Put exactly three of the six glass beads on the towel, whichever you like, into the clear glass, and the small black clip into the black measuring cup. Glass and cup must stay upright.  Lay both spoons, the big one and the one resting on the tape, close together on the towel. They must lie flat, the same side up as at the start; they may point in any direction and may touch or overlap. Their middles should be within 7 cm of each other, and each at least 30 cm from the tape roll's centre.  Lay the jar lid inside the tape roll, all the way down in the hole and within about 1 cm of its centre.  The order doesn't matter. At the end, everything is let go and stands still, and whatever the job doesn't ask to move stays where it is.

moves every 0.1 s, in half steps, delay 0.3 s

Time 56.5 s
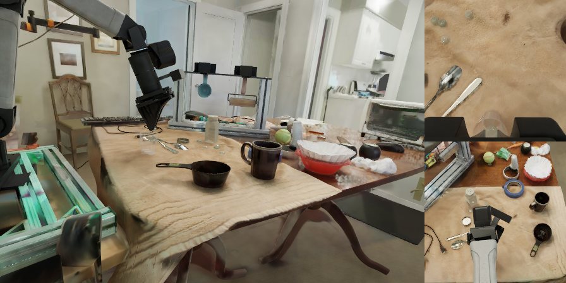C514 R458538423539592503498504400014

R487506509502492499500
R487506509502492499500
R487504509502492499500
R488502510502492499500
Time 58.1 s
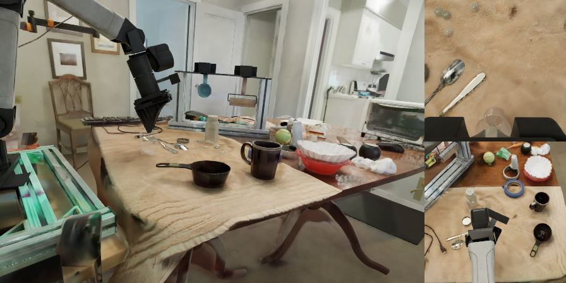C514 R456539424539592504502504400014

hold
R500506500499500503500
R501510497
R501518497497500507500
R500528496494500509500
R500534496493502512500
R498542494491502513500
R498542494491502513500
R498538494493502512500
R500532496495502510500
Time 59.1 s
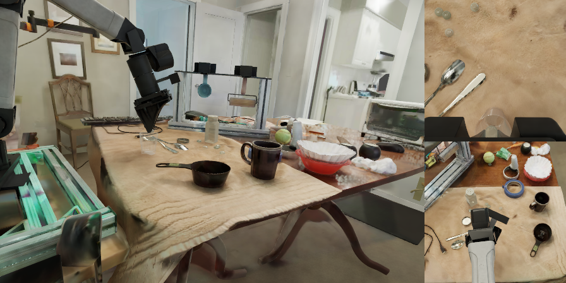C514 R456540424537593504502503400014

R500530496494500509500
R500528496494500509500
R500526496494500509500
R500524496495502508514
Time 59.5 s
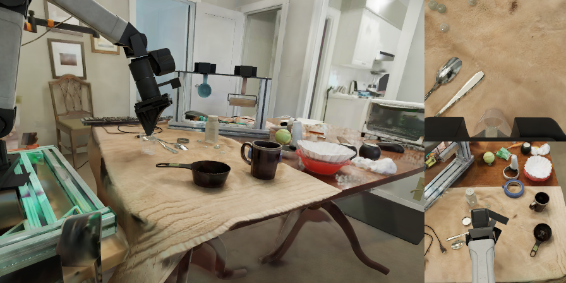C514 R455542424536593502502502400014

R500522496495502508510
R502496499500500500506
R506468501505500492500
R507438503511500484500
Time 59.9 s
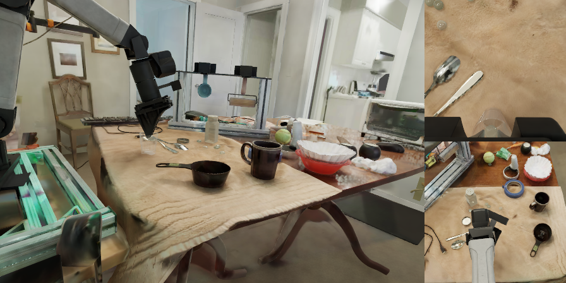C514 R455545424534594501502500400028

R508414505516500478500
R531396516517496475500
R553396528514490477500
R571424537508486483500
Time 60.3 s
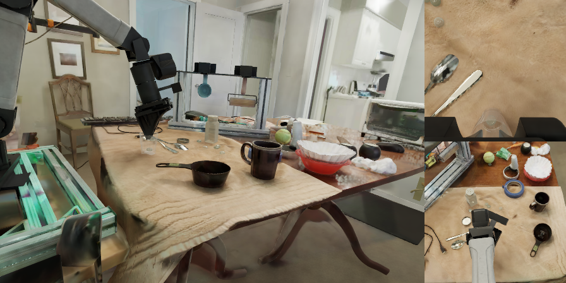C514 R455542424536593503502502400023

R575456535502484492500
R562494522494484502500
R558518517492482505500
R558520517491482504500
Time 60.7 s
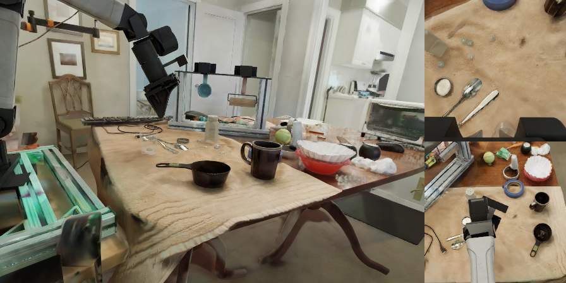C514 R467526431549586513509510401023

R562516522494480502500
R567518526493480500509
R567522526494478499509
R560524523493480500500
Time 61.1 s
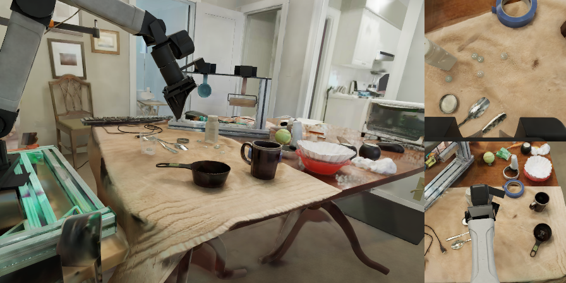C514 R478530437548586515518506402023

R559528522494480502500
R563530524494480502500
R547524515494484502500
R538536507493486504500
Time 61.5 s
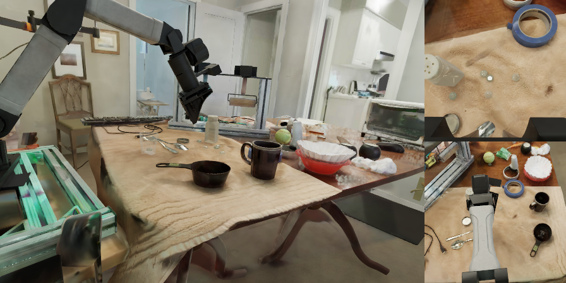C514 R489534444549585518529504404033

R524542501491488508500
R524542501492490510500
R513546494491492513500
R500542488491496513500
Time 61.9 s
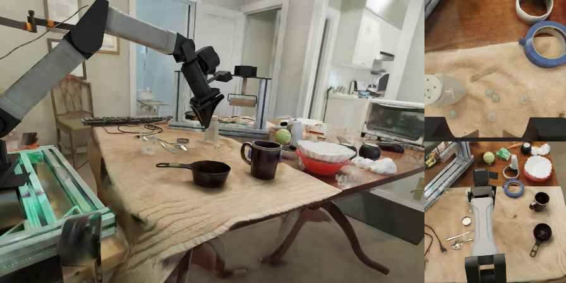C514 R498539449549585521537502407033

R492538484491498513500
R493530485493498512500
R495526489494498509500
R496522491495500508500
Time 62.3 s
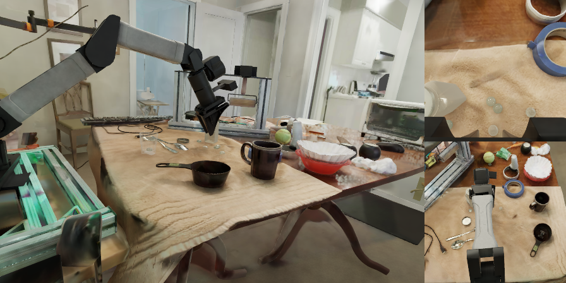C514 R500545450545587520540501408033

R494522490495500508500
R492522491495500508500
R491522494497500509500
R491518494495500508500
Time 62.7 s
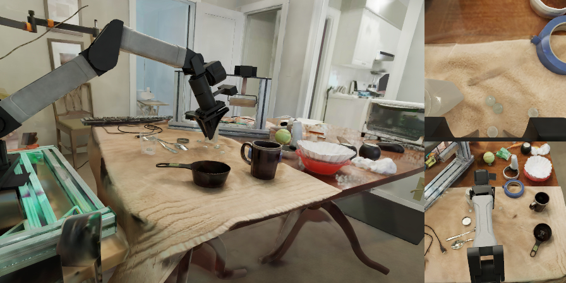C514 R500548450543588520541500409033

R491516494495500508500
R490510492497500507500
R491506494497500507500
R491506494497500507500
